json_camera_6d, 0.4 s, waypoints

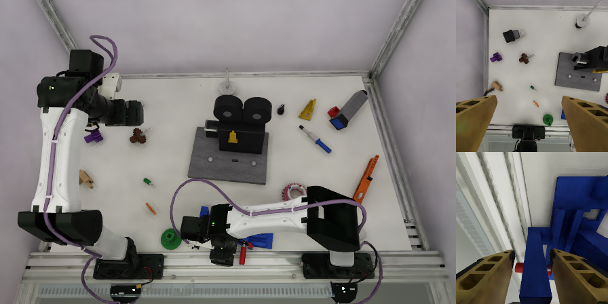R -6 281 900, 4 50 86, 15 -86 49, 49. L -289 -88 806, 1 9 100, 100 -2 -1, 93. Camera 966, -2 -49 -87
{"right": {"position": [-0.006, 0.281, 0.900], "rotation": [-0.988, -0.111, 0.110, 0.151, -0.856, 0.494], "gripper": 0.049}, "left": {"position": [-0.289, -0.088, 0.806], "rotation": [-0.014, -0.996, 0.091, 1.000, -0.015, -0.014], "gripper": 0.093}}

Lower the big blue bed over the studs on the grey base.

{"right": {"position": [-0.011, 0.282, 0.905], "rotation": [-0.988, -0.124, 0.090, 0.152, -0.858, 0.490], "gripper": 0.048}, "left": {"position": [-0.289, -0.087, 0.806], "rotation": [-0.014, -0.996, 0.091, 1.000, -0.015, -0.014], "gripper": 0.093}}
